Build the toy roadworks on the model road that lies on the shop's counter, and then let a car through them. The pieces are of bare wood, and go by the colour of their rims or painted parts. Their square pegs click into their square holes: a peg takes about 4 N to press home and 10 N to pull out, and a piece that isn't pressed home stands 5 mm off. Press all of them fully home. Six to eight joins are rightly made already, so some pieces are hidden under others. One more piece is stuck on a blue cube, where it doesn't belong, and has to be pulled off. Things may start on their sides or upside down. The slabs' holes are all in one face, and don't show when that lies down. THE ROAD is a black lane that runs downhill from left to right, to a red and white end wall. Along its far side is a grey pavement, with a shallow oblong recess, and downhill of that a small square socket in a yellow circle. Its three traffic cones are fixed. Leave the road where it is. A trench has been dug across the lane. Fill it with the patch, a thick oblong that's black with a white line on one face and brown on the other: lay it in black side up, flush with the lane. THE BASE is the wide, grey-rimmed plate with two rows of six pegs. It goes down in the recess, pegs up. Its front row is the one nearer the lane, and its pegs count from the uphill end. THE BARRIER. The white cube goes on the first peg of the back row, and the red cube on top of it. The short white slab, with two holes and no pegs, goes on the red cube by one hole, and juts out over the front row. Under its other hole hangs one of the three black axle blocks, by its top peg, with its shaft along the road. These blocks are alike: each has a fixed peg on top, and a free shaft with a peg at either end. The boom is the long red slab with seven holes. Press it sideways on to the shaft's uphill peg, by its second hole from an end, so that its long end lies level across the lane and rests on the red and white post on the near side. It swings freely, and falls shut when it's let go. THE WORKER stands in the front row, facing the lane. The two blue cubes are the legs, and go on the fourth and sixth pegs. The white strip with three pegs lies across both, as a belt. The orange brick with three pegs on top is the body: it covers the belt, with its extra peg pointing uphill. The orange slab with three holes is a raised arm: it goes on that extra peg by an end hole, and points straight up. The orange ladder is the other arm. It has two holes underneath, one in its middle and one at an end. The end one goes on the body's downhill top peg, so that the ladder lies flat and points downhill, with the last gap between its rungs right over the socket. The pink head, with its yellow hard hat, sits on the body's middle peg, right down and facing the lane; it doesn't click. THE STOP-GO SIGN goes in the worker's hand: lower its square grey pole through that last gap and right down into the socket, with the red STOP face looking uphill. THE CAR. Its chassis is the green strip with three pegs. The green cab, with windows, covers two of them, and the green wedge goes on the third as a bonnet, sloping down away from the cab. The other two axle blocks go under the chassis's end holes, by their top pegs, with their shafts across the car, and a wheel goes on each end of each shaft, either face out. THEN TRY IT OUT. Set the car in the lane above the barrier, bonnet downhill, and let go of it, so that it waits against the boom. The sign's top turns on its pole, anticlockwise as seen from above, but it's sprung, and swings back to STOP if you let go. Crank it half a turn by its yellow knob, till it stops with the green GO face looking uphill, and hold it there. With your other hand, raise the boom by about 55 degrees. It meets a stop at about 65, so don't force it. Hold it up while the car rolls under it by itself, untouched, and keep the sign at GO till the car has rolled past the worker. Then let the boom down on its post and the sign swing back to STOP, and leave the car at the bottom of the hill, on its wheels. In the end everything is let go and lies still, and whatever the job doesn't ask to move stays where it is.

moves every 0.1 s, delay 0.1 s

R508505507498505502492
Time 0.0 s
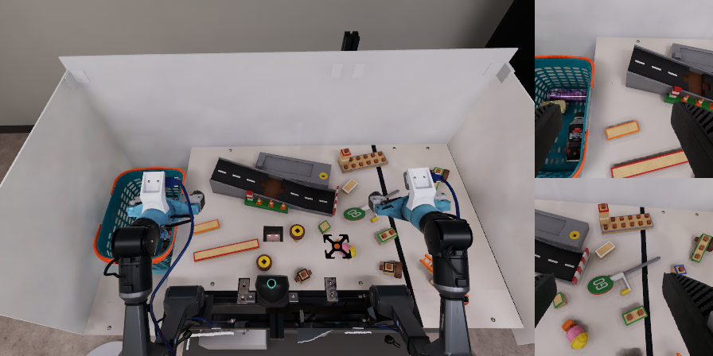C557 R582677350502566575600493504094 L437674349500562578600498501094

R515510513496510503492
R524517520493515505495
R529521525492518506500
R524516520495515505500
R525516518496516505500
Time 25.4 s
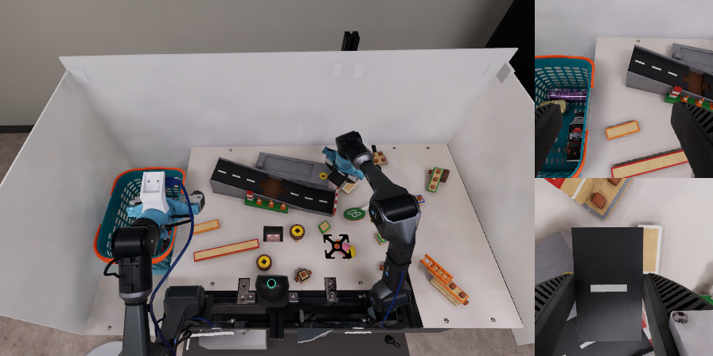C557 R561734405510597523575508434056 L437674349500562578600498501094

R463493507504491503490
R461493505504491504490
R458492505504490504490
R453492506504489504490
R461492505504491504490
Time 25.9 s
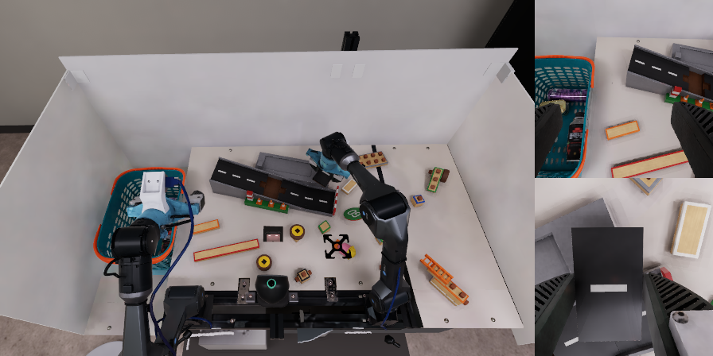C557 R547735406506597525582510444056 L437674349500562578600498501094

R460493502503491504490
R458494500503491504490
R453494500504490505490
R462493500503491504490
R460494498503491505490
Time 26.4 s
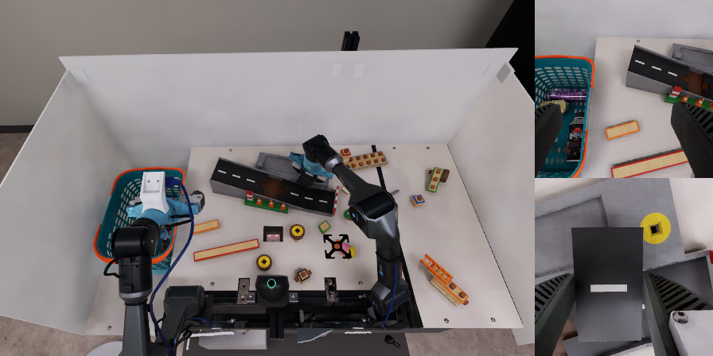C557 R532737405501597526588511454056 L437674349500562578600498501094

R457494497504490505490
R453495496504490505490
R461494498504492505490
R461494498504492506490
R463494498504492506490
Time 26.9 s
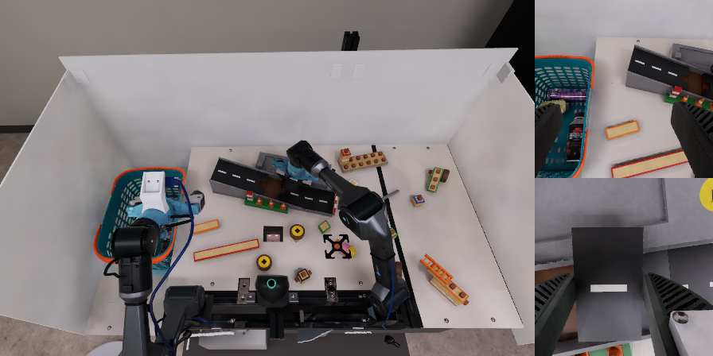C557 R518740401497597526593512464056 L437674349500562578600498501094

R464494498504492506490
R467493499505493505490
R471492499504494505490
R475492501504495505490
R480492502504496505490
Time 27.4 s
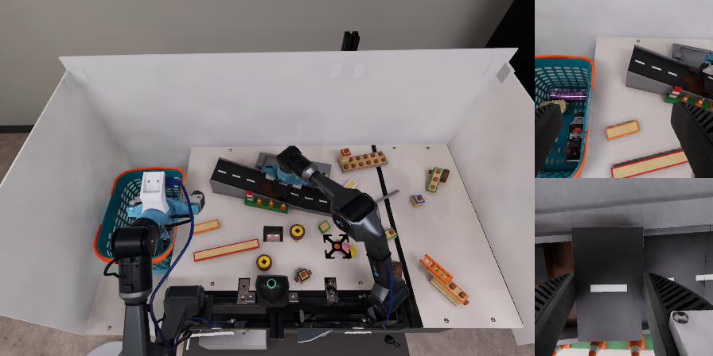C557 R509742399494597525595513472056 L437674349500562578600498501094

R482493502504497505490
R483493503504497506490
R483494502504497505490
R484495501503497505490
R485496500503497505490
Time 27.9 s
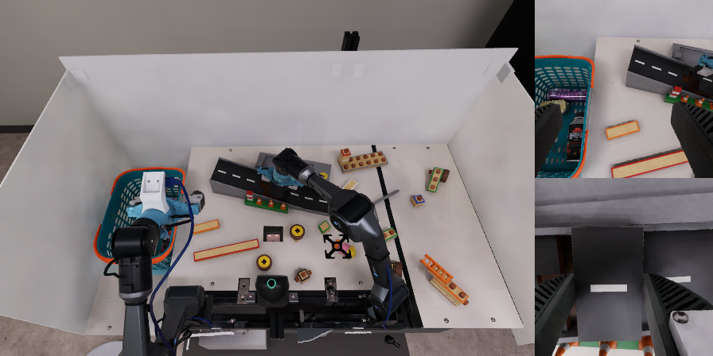C557 R505743398492596527595515474056 L437674349500562578600498501094

R487495500503498504490
R489493501502498504490
R491491502502499504490
R492490503503499504490
R492489503503499504490
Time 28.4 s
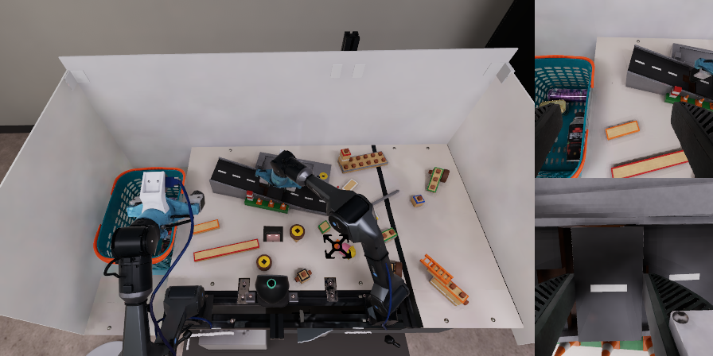C557 R503745397492596526596515476056 L437674349500562578600498501094

R492489503503499504490
R493490503502499504490
R494491502502499503490
R496492502502499502490
R498493502
R499495502
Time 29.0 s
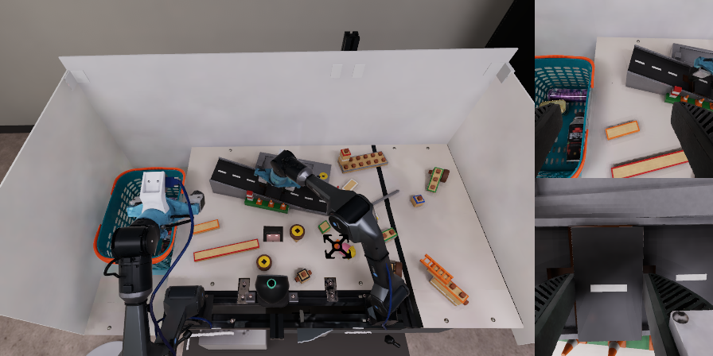C557 R502743398489595528596518477056 L437674349500562578600498501094

R499497501
hold
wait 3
R499503500500500501490
R497505501
R495507501
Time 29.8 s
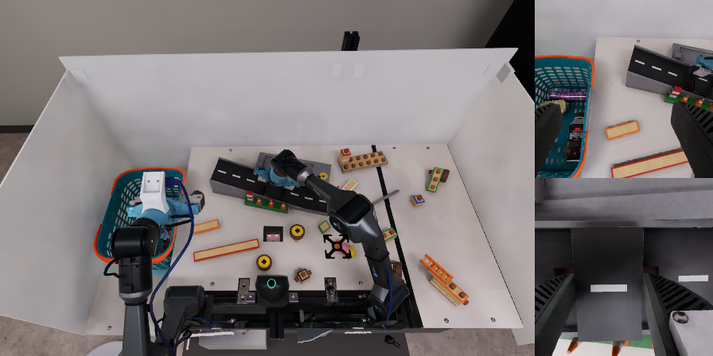C557 R501742398488595529595519477056 L437674349500562578600498501094

R497507500
R499507500
R500507500
R500507500
R500507500
R500507500
R500506500
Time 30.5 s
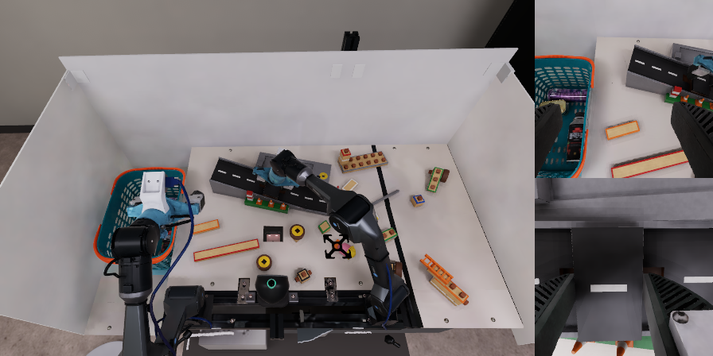C557 R500743399487595529595520478056 L437674349500562578600498501094

R500505500
R500502500
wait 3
R500502500
R500504500
R500506500
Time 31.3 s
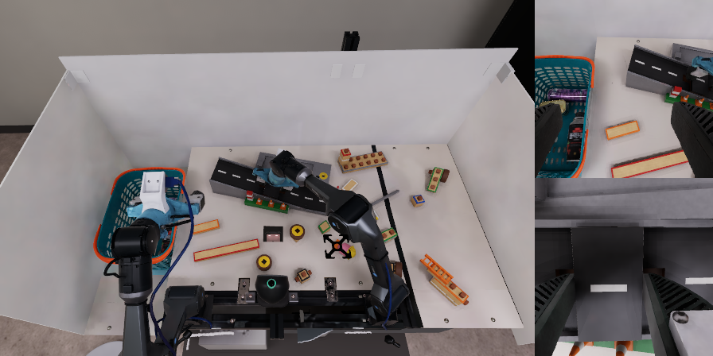C557 R500744399487595529595520478056 L437674349500562578600498501094

R500508500
R500510499
R500511499
R501511499
R502509498
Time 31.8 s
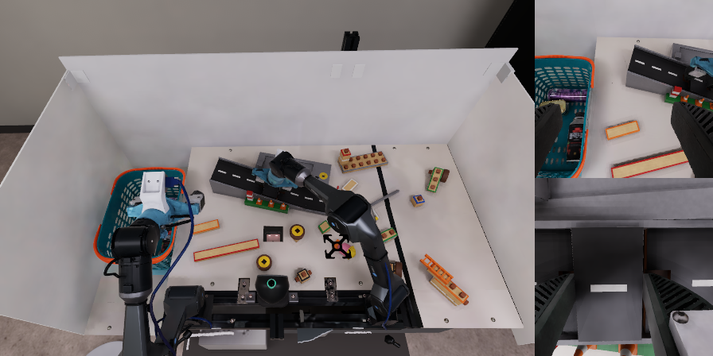C557 R499745399486595529595521477056 L437674349500562578600498501094

R502508498
R502508498
R502508498
R502508498
R502508498
R502508498
R503501499
R504494500
R506491499500500500490
R509489497
R507490497
R506490498
R505492499
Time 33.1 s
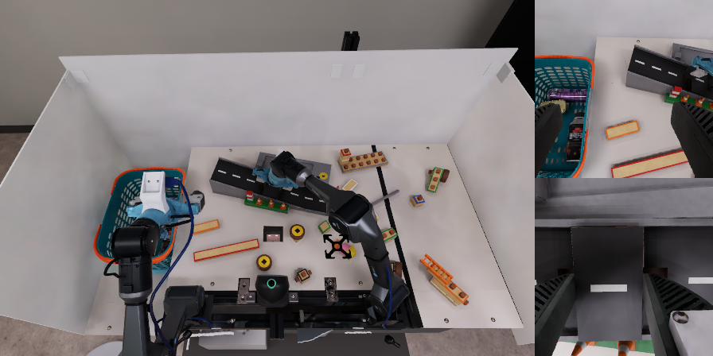C557 R499744399486595529595521477056 L437674349500562578600498501094

R505493499
R505494499
R505494499
R505495499
R504497498
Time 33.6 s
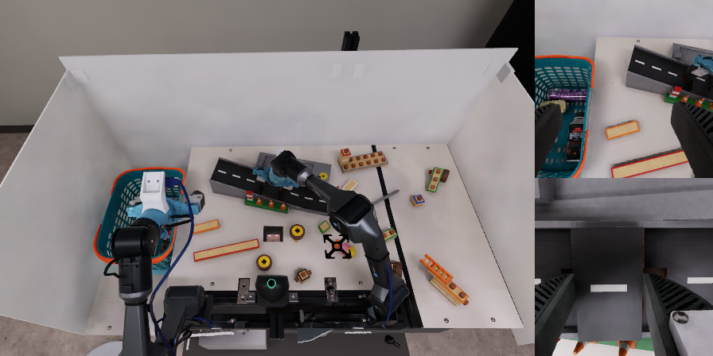C557 R500742399485594530595522478056 L437674349500562578600498501094

R503499498
R501501499
R501501499
hold
hold
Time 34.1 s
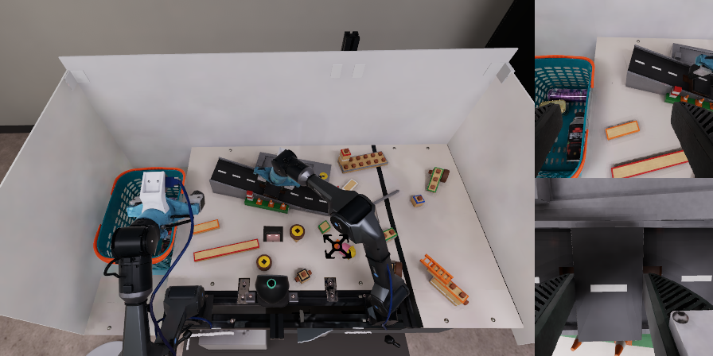C557 R501742398486595529595521478056 L437674349500562578600498501094

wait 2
R498502501
R497505501
R496508501
R496508501
R496507501
R496507501
R496506501
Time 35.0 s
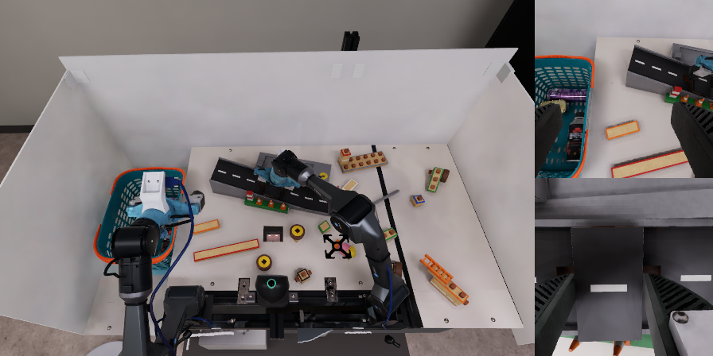C557 R501742398486595529595521478056 L437674349500562578600498501094

R496506501
R496505501
R497504500
R499502500
hold
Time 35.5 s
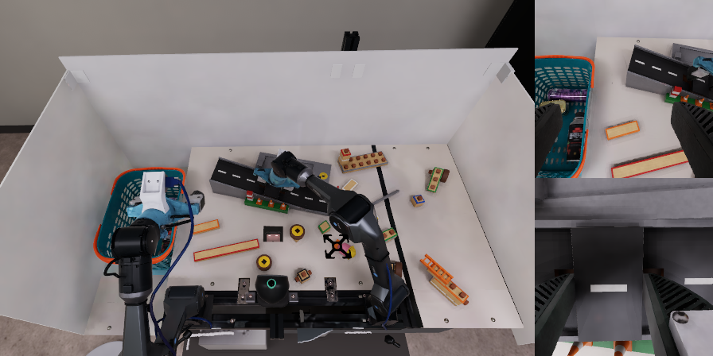C557 R500744399486595529595521477056 L437674349500562578600498501094

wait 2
R500502500
R499504500
R499506500
R498507500
R499505500
R499503500
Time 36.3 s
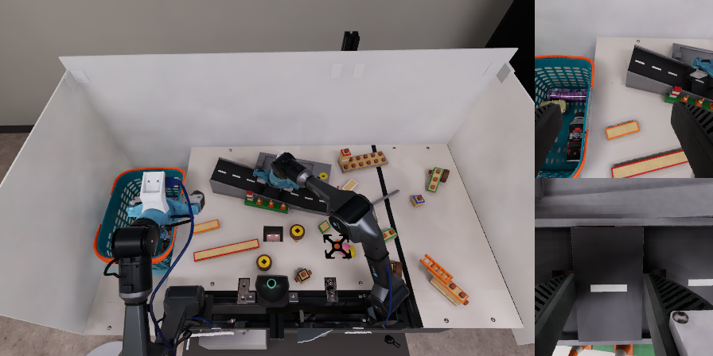C557 R500746399486595529595521477056 L437674349500562578600498501094

hold
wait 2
R501502501498500500490
R501504501497499500490
R501503501
hold
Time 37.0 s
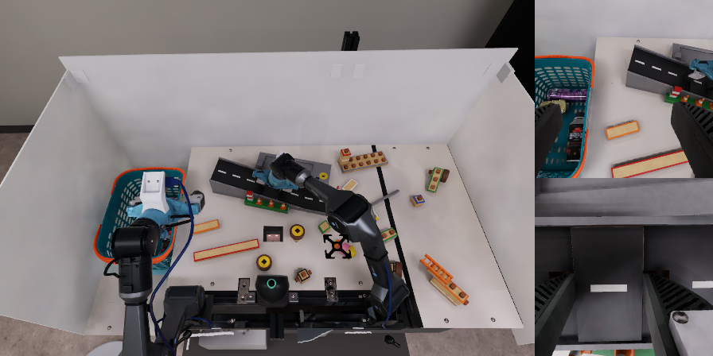C557 R499747399486595528595521477056 L437674349500562578600498501094

hold
hold
hold
hold
hold
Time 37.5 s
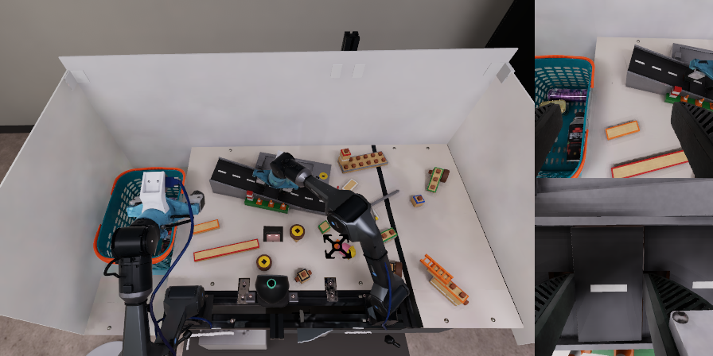C557 R499747399486595527595521478056 L437674349500562578600498501094

hold
hold
hold
R501500500500500499514
R500500500500500499512
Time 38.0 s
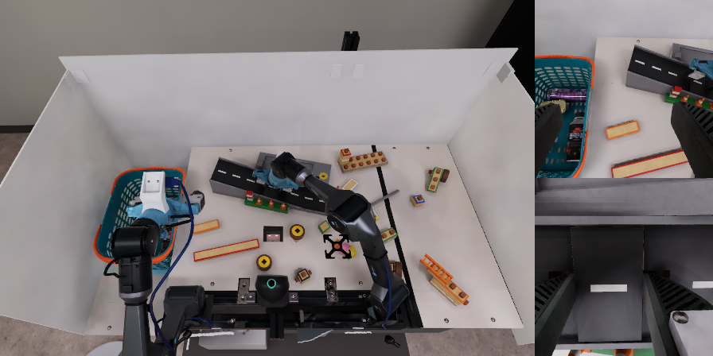C557 R499747399485595527595521478056 L437674349500562578600498501094

R500499500500500500510
hold
hold
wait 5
R502491498 L506504507497501498486
R504481496 L512507515495502496486
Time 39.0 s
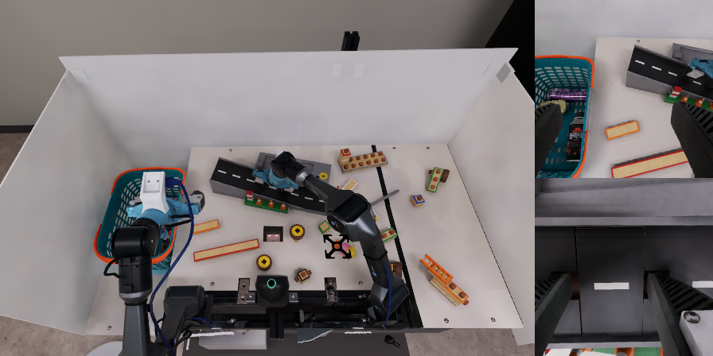C557 R499747399485595527595521478066 L437674349501562578600498501091

R509469496 L521512523491503494492
R514458498502499500500 L527514527490503493500
R514456500503499501500 L526512525491502494500
R521457502504498501500 L528513523491502495500
R526460502504497500500 L531513523492502495500
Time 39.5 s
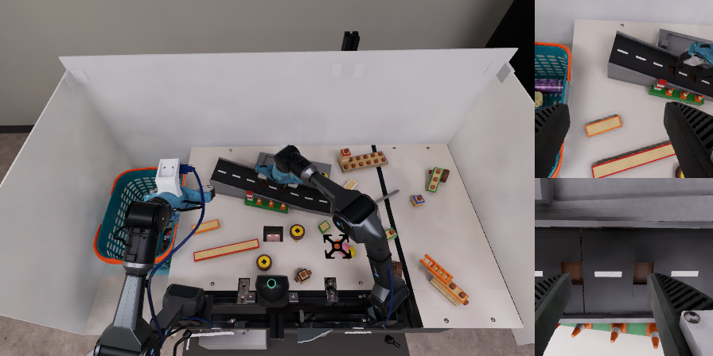C557 R503736398486595527596520479066 L445680357509572569600491497081

R531461501505496500500 L535515523491502495500
R525472500503497500500 L526510517494501496500
R526474498503497500500 L528510514494501497500
R529474496504497499500 L531513514493501498500
R534470494505496499500 L537515514493502498500
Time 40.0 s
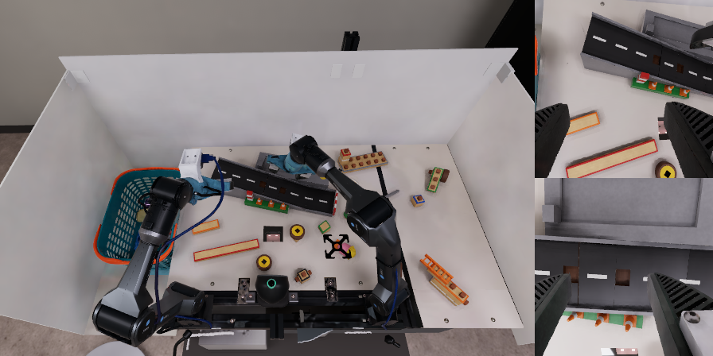C557 R513724399484593532596522485066 L457688364514580558599486495081

R527475496504497499500 L528512511494501499500
R527475495505497499500 L528513509495501499500
R530476492505497499500 L532514508495501499500
R535474489505496499500 L537517507493501500500
R527477493505497500500 L529513506495500500500
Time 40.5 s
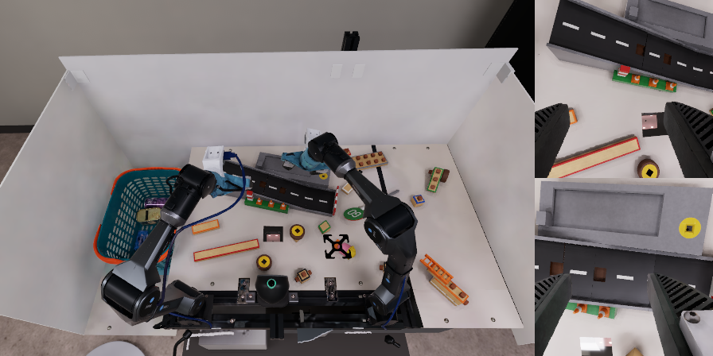C557 R525714397484592536598520491066 L470695368516586549599485494081

R527478492506497499500 L529514503495500500500
R529478489506496498500 L531516501495501501500
R534476487507495498500 L537519500495501501500
R526479492507497499500 L529515501496501501500
R526481490507497499500 L529515499496500501500
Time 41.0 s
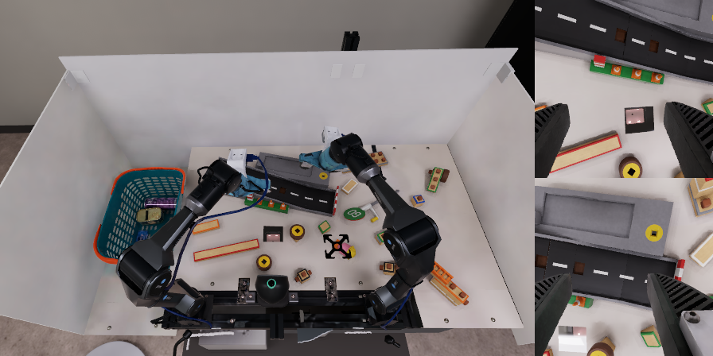C557 R538706392485590541598518497066 L483703368515590541599486494081

R528481487508496498500 L531517497496500501500
R533480483509495497500 L536520495496501502500
R525482487508497498500 L527516496497501502500
R524484485508497498500 L527516495498500502500
R526485482508496497500 L529518493498500502500
